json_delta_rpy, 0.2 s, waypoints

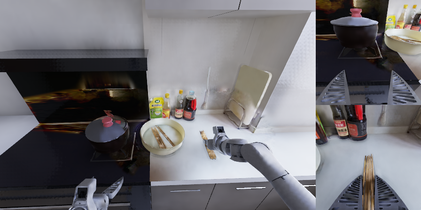R 660 -301 17, 77 0 -64, 0 -100 0, 33. L 378 250 67, 87 0 -50, 0 -100 0, 119. Base. Camera 48 26 642, 87 0 -50, -1 -100 0

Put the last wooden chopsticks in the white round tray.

{"right": {"grip": 0.23}, "base": {"forward": -0.1, "left": 0.0, "turn_left": 0.0}}
